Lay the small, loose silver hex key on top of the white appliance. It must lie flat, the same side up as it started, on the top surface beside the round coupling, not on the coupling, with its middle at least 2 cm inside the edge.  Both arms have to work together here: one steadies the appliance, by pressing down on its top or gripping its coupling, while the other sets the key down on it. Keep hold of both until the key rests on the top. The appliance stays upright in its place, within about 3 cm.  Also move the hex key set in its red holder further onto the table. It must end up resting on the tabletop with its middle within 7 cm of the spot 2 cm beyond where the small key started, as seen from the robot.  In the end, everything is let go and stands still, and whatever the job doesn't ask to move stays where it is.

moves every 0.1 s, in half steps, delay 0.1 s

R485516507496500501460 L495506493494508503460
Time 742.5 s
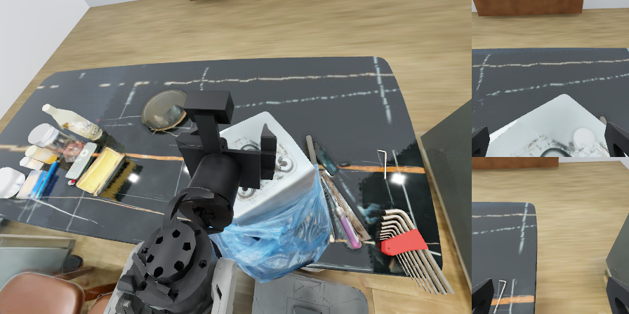C562 R612562273515537591598502483089e577551119 L488562296517537591598501482089e464551139

R468536514490498504460 L496510487490516504460
R445562522483496507468 L487514482489520506460
R430578530479496508488 L489512482487520506460
R423584536477496508500e493516544 L490514479487522506461
R423584536477494508500e498518547 L491510481487522506478
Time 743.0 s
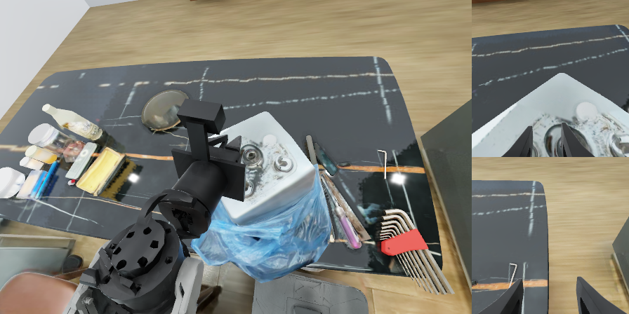C562 R600577277512551585599504484042e575553124 L485567292529547583594503466002e453549140

R427584535477494508500 L488512480487522506500
R431586534477496508500 L490512479487522506500
R431590536475496510500e491516563 L490514479487522506500
R429594537475494510500e499516565 L490516479487522506500
R459598532477494508500 L488516480487522506500
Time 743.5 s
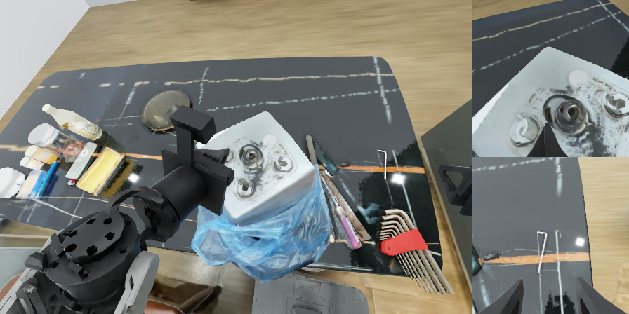C562 R581599285502569572599509488042e573557137 L482570287540558571586503448000e436544143

R484604525479496506500 L486518480485522507500
R491586518483496505500 L487516482485520507500
R492564512487496504500e527508536 L489514484487518506500
R494530509494498503500e525504518 L496508489492510503500
R503510506 L501502494e481490505
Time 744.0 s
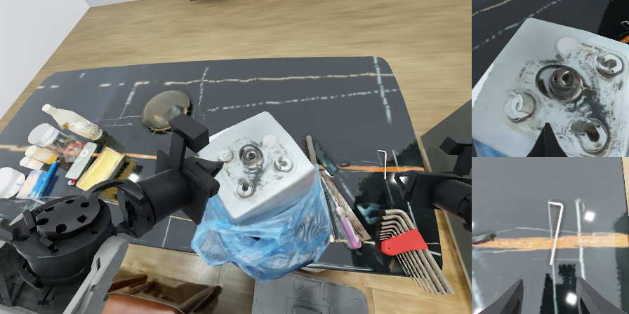C562 R579617288498578563599511489042e575559147 L479574284546567558577502436000e423539147

L508500497e492496501
R496502501 L508500497
R494502499 L506498499
R496502501 L508498499
L506498499
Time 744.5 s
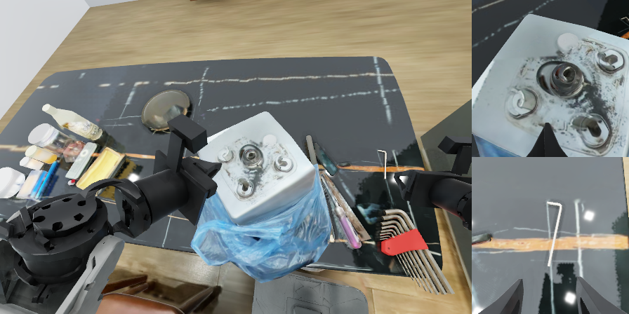C562 R580618288499578562599511489042e577559148 L478574283546568557577502436000e421538148

L504498499
hold
hold
R499514527498500500500
R499530553496502501500
R498528567496502503500
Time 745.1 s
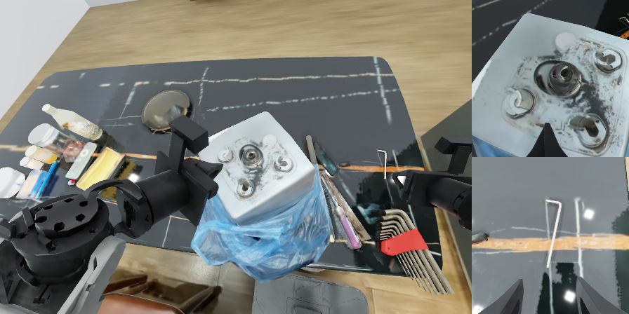C562 R580623291499580560599510488042e578560152 L479574283547568557577501436000e421538148

R496520568498502502500e515504573
R497520555498502500500e521502561
R504522544
R508518535498500500500
R504512522
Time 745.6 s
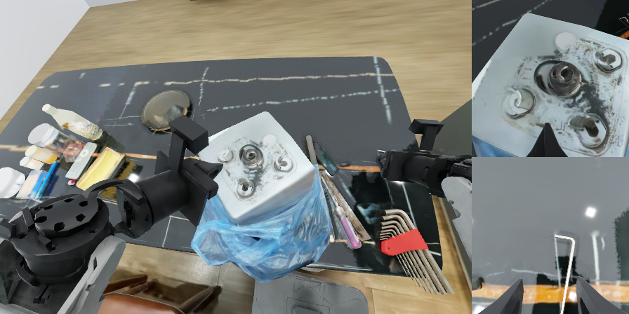C562 R579628304499581558599511487042e579560166 L479574283547568557577501436000e421538148

R500514510
R499516504e520500509
R498518502e524500508
R509514503
R511510504
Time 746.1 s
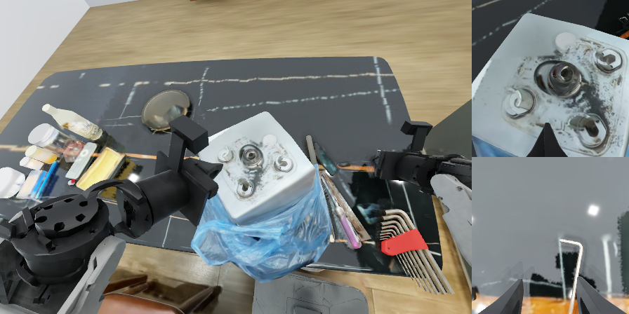C562 R578631305497582558599512488042e582560169 L479574283547568557577501436000e421538148

R507506503
R502504502
R500504502
R500504502e519500505
R502504502e521500504
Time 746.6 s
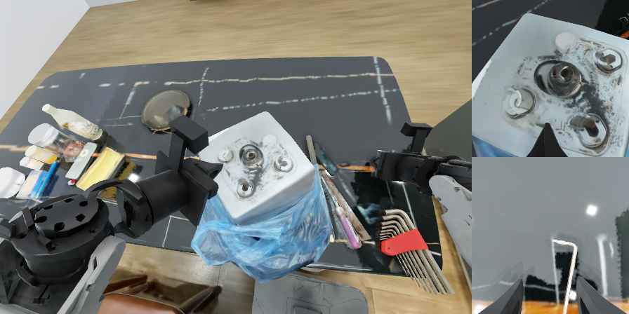C562 R579633305498582558598512487042e583560169 L479574283547568557577501436000e421538148

R509502503
R509502503
R504502501
hold
hold
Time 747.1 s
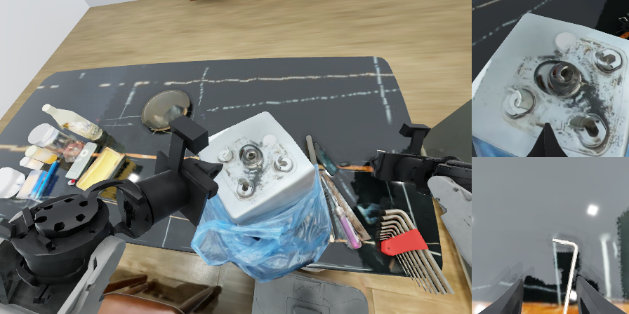C562 R579634306498581558599512488042e585560170 L479574283547568557577501436000e421538148

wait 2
R502502502500500500495
R500502502500502500495
R500502500500500500495
R498504498500500500495
R500504498500500500495
R498504498500500500495
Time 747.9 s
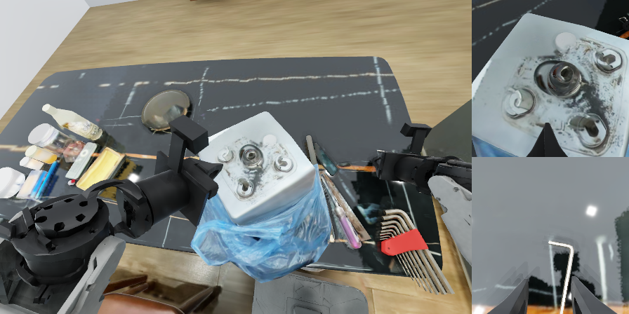C562 R579634306498581558599511487031e585560170 L479574283547568557577501436000e421538148

R498506498500500500495
R496506499498500500495e513500504
R496506499498500500495e513500502
R500504498500498502495
R500504498500500502495
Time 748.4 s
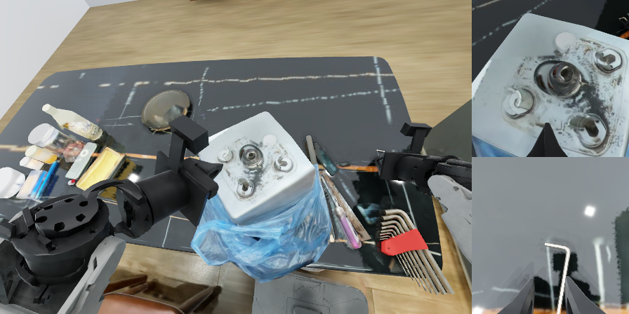C562 R580634306499581558599511487022e587560171 L479574283547568557577501436000e421538148

R497504496498500500495
R497504496498500500495
R502504498500500500495
R502502498500500500495
R500502498500500500495
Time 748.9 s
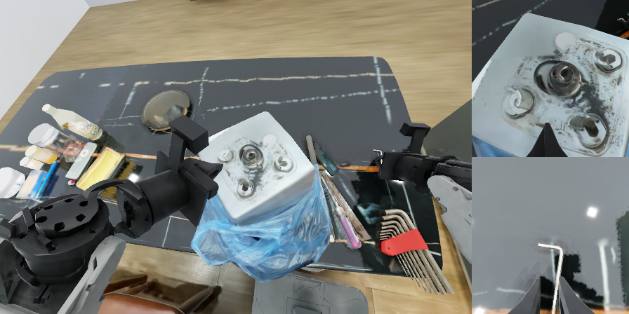C562 R579634307498581559598512487014e587560171 L479574283547568557577501436000e421538148

R500502498500500500495
R500502500500500500495
R500500500500500500508
R500480500
R500462498
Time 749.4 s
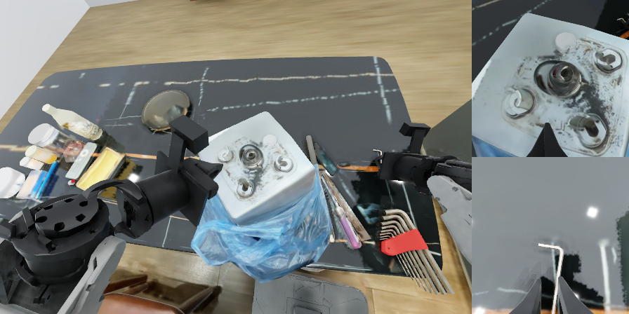C562 R579634306498581559599512487013e587560170 L479574283547568557577501436000e421538148

R490432502502492500500
R476418502506484501500
R466412504511474502500 L505516507
R457412499511466502500 L510530512
R455414500510464500500 L511536516e501508520
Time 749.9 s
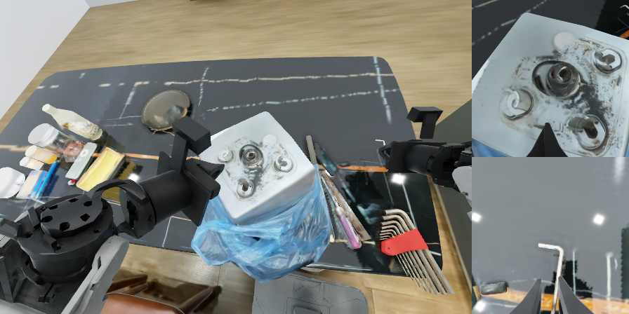C562 R571616306486578561599514504013e594560168 L481577283547568556576500435000e421538149

R460412503512464498500e587488511 L507532519e501508518
R450410507512464498500e585484524 L504526511
R448404513512462500500 L499520508
R448412517511464502500 L499514504
R446424516509464503500 L499510504
